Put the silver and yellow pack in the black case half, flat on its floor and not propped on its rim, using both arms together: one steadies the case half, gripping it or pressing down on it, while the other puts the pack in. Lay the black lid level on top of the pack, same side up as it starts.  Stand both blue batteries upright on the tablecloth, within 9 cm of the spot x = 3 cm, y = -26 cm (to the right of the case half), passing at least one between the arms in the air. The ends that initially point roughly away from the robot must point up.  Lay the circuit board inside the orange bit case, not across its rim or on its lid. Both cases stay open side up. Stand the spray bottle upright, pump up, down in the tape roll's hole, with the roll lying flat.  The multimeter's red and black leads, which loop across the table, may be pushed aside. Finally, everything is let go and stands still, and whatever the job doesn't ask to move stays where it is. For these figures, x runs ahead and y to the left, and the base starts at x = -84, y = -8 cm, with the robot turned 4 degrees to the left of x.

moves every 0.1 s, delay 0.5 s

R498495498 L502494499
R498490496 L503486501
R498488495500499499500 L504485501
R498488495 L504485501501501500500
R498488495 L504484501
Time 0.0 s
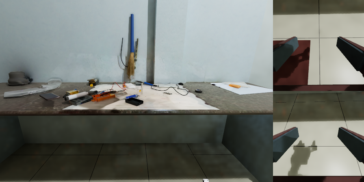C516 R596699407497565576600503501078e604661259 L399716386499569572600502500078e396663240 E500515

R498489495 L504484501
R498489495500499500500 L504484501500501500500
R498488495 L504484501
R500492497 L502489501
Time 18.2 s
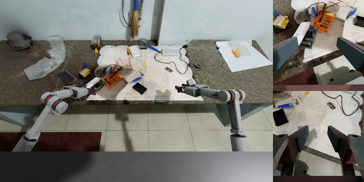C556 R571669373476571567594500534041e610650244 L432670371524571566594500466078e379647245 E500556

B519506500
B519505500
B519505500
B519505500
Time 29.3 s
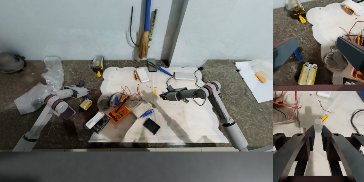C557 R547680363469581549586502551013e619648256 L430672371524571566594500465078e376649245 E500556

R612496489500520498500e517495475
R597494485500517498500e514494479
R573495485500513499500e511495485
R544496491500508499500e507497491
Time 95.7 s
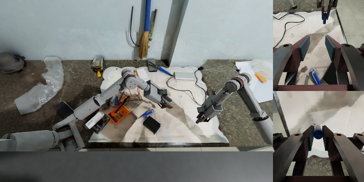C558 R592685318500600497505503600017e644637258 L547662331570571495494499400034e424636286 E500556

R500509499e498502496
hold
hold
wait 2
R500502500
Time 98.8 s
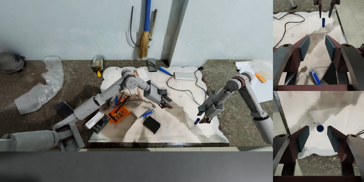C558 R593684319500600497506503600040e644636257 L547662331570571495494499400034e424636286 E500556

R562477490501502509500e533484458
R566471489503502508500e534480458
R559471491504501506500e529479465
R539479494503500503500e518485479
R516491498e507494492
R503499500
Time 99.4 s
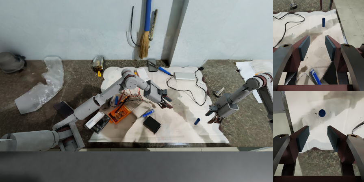C558 R610677316488599497505504600040e652633248 L547662331570571495494499400034e424636287 E500556

hold
hold
hold
L498502501499499501500e500499502
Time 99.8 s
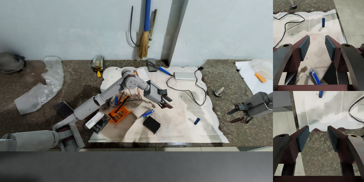C558 R627668314483598502506500600040e661627238 L547662331570571495493499400034e424636287 E500556

L492507504497497504500e499496506
L485512509493494508500e498492512
L477516514489491511500e497488517
L470518519487488513500e495485520
L463518523486485515500e494481523
L456516525485482517500e493478526
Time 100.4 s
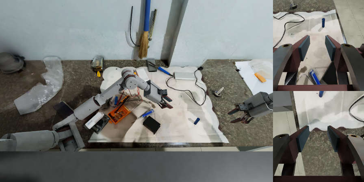C558 R627668314483598501506500600040e661627238 L546663331569572494496496400034e424635288 E500556

L451512527485479519500e493475527
L448507529485478520500e494473527
L446501529486476519500e493471526
L446495527488475519500e491472524
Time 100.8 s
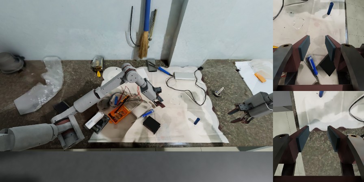C558 R627668314483598501506500600040e661627238 L533672338554583490517477404034e422629296 E500556

L446490524489475518500e492471522
L450486521490476517500e493472520
L455484519491478515500e494473518
L462483516493480513500e495476515
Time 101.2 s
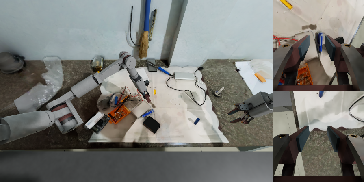C558 R627668314483598501506500600040e661627238 L510676349532593483557467425034e419618306 E500556

L469484512495484511500e495480511
L478487508497489508500e496486508
L487492505498493504500e497492504
L495497502e499497501
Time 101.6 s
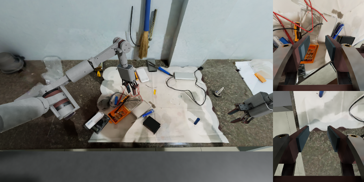C558 R627668314483598501506500600040e661627238 L488671357514596476587476457034e416607315 E500556

hold
hold
hold
hold
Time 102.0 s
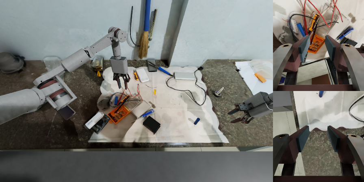C558 R627668314483598501506500600040e661627238 L478665361507596472596486475034e415600319 E500556

L497508501499498501500e502501499
L490528505498493504500e505502498
L480548507496487508500e508503498
L471557504495485510500e510503497
L470552500495487509500e509504497
L479535497496492506500e507502498
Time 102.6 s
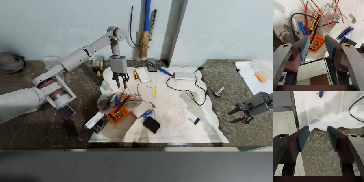C558 R627668314483598501506500600040e661627238 L476666361507596471596486477034e415600319 E500556

L492513498499497502500e502501499
hold
hold
hold
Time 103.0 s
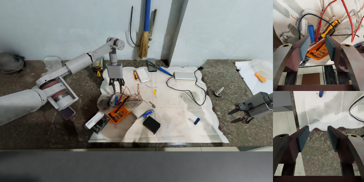C558 R627668314483598501506500600040e661627238 L465688364501594466600498498034e417601318 E500556

hold
L500502500500500500494
L500504499500501500494
L501504499500501500495
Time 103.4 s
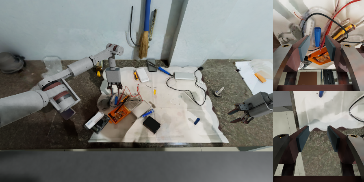C558 R627668314483598501506500600040e661627238 L464692363500594466600500500034e419602318 E500556

L501504500
L500504500
L500504500
L500504499
L501503499500501500500
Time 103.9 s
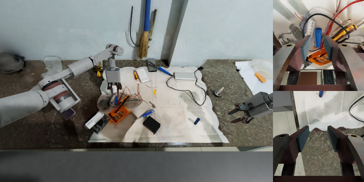C558 R627668314483598501506500600040e661627238 L463693363500594466600500500029e419602318 E500556

L501503500e504496501
L500502500
L500502500
L500504500
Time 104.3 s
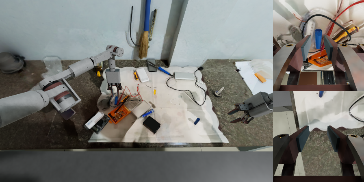C558 R627668314483598501506500600040e661627238 L463695363500594466600500500029e419602318 E500556

L500504500
L501503499
L500501499
hold
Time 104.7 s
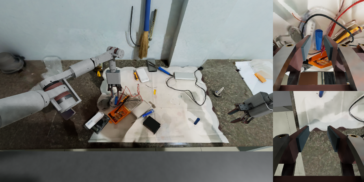C558 R627668314483598501506500600040e661627238 L463697363499594466600500499029e420602317 E500556

hold
hold
L501505500
L502509500
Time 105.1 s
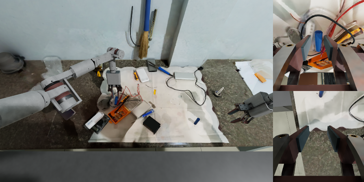C558 R627668314483598501506500600040e661627238 L463698363500594466600500499029e421602317 E500556

L502508500
L501507499
L501504499500500500495
L500501500500500500495e504497501
L500500501500500500490
L500500501500500500490
L501499500500501500490
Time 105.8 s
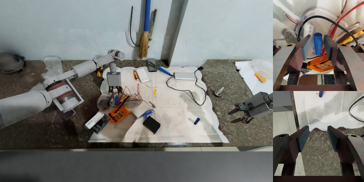C558 R627668314483598501506500600040e661627238 L464702362500594465600500499029e423601317 E500556

L501500499500501500492
L500500500500500500495
L500500500500500500495
L500494500500500500505
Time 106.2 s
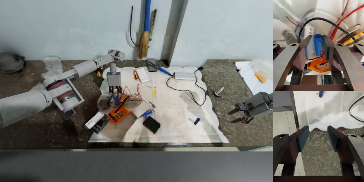C558 R627668314483598501506500600040e661627238 L463701363500594466600500500018e424601318 E500556

L500488500
L500486501
L500486501
L500486501
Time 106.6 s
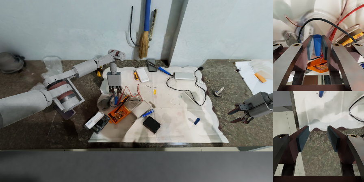C558 R627668314483598501506500600040e661627238 L463701363499594466600500499017e423600318 E500556

L500487500
L499487500
L499486501
L500492501
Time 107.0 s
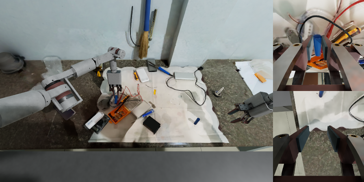C558 R627668314483598501506500600040e661627238 L464696363499594466600500499017e421601318 E500556

hold
hold
hold
hold
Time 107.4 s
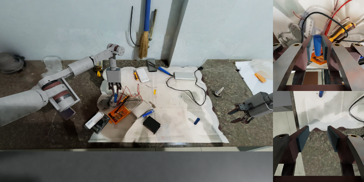C558 R627668314483598501506500600040e661627238 L464691362499594465600500498017e418601318 E500556

L506493502501501499500e500498501
L521475508503503494500e498493504
L538451513507507489500e495486507
L550431511509511486500e492481510
L554420503510515485500e493476511
L551415492511517485500e491475511
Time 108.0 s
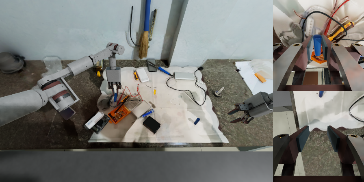C558 R627668314483598501506500600040e661627238 L465689363500594466600500498017e417600319 E500556

L543418481510517487500e491476510
L533429475508516489500e493478508
L522447476506513492500e494483506
L511469484504508496500e496489503
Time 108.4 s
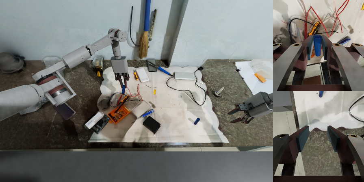C558 R627668314483598501506500600040e661627238 L486662366515596476596481481017e415593322 E500556

L504489494502503499500e499496501
L501498500
hold
hold
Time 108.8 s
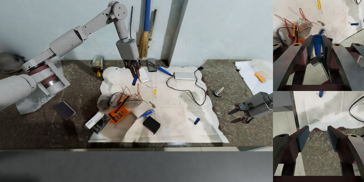C558 R627668314483598501506500600040e661627238 L501631357527595483584468456017e412585325 E500556

hold
L502503499500501499500e500503499
L510511499501503496500e501510497
L521522499502505493500e503519494
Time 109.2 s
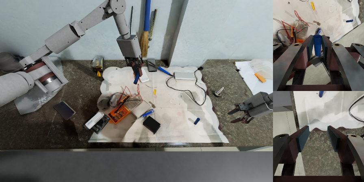C558 R627668314483598501506500600040e661627238 L502628355527595484583468454017e412584326 E500556

L530533496502507490500e505528490
L537540493503509487500e507536485
L543547491505510486500e508542480
L549550488507510484500e509546475
L552551483509510482500e509550470
L552550479511510482500e509551464
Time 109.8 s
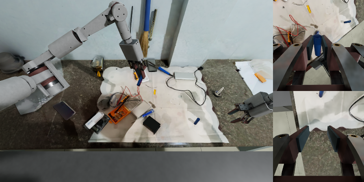C558 R627668314483598501506500600040e661627238 L510636355536592484575462447017e413591323 E500556

L552548475512510482500e511549459
L551543472514509482500e511547455
L547538469516507482500e510545451
L543532468516506483500e510540449
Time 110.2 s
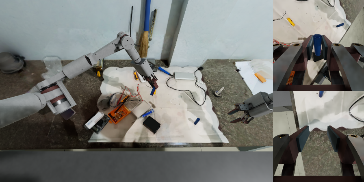C558 R627668314483598501506500600040e661627238 L532657352556582488555453430017e417610313 E500556

L539526466516504485500e511534450
L535518467517502487500e510529450
L529513467516502489500e510524452
L525508469514501490500e509519456
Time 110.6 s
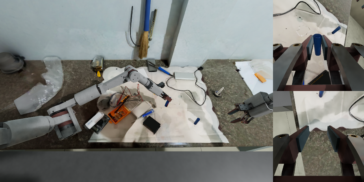C558 R627668314483598501506500600040e661627238 L554675342576565497531461413017e421629295 E500556

L519505474512500491500e507515461
L514502478510499493500e505511468
L510500484507499496500e504507477
L505501490504500498500e503504486
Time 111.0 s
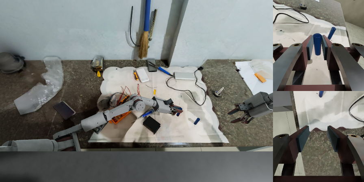C558 R627668314483598501506500600040e661627238 L570683329588547509520481404017e425643274 E500556

L502500497e501501495
hold
hold
hold
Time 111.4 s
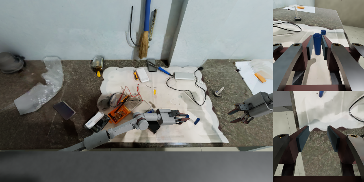C558 R627668314483598501506500600040e661627238 L576685320592536516519495402017e428648261 E500556

hold
L501503501e501499500
L502510504e502498505
L501511505e502497507
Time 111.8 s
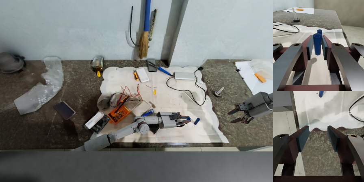C558 R627668314483598501506500600040e661627238 L577685318592535516519496402017e428649258 E500556

L500505503e500499503
hold
hold
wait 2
L500502500
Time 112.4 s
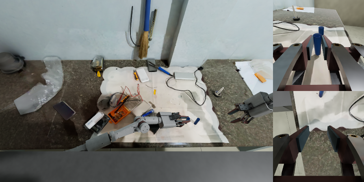C558 R627668314483598501506500600040e661627238 L577688320592535516519496402017e429648260 E500556

L500504500
L500505500
L500505500e505501492
L500503500500500500523e505501491
L500500500499499500523
L500500499500500500517
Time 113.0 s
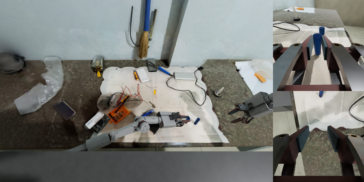C558 R627668314483598501506500600040e661627238 L578689320592535517519496402017e429648260 E500556

hold
hold
hold
hold
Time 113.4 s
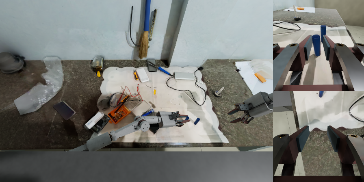C558 R627668314483598501506500600040e661627238 L577690321592535517519497402037e430648259 E500556

L496495499
L492491499
L491489499
L491489499
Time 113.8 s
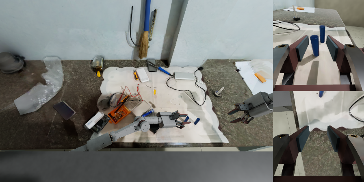C558 R627668314483598501506500600040e661627238 L578689320592535517519496402039e430648258 E500556

L491490498
L491490498
L493492499e498503490
L493492499e498503490
L492490498
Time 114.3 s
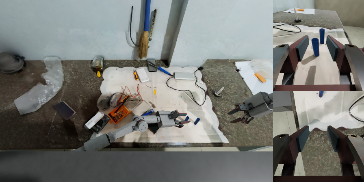C558 R627668314483598501506500600040e661627238 L575684320592534517519497402039e428649256 E500556

L491490498
L490490499
L490490499
L491490498
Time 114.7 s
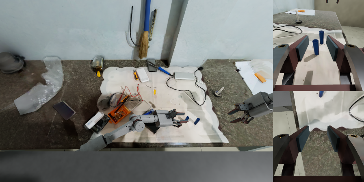C558 R627668314483598501506500600040e661627238 L571681319592535516519497402039e426651253 E500556

L493492499
L497496500
hold
hold
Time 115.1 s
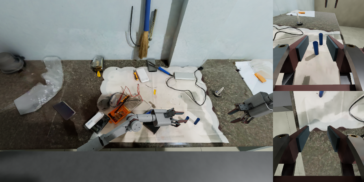C558 R627668314483598501506500600040e661627238 L567676319592534517519497402039e424652250 E500556

hold
hold
hold
hold
